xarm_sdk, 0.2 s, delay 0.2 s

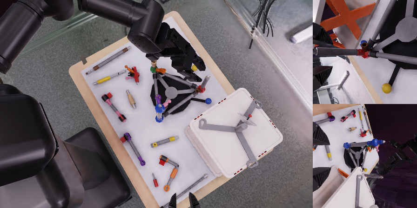R 297 -303 272, 44 77 -46, 87 -49 0, 39. L 596 19 184, 41 -49 -77, 76 65 -1, 39. Camera 270 -193 1102, 13 21 -97, 85 -53 0
right.set_servo_cartesian([296.9, -302.7, 272.1, 179.7, -62.6, 60.7])
right.set_gripper_position(353)
left.set_servo_cartesian([595.8, 19.1, 183.9, -179.4, 39.7, 130.6])
left.set_gripper_position(348)

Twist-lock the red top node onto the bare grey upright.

right.set_servo_cartesian([296.6, -302.7, 272.1, 179.7, -62.6, 60.7])
right.set_gripper_position(360)
left.set_servo_cartesian([574.2, 33.5, 171.1, -173.7, 40.6, 144.8])
left.set_gripper_position(356)
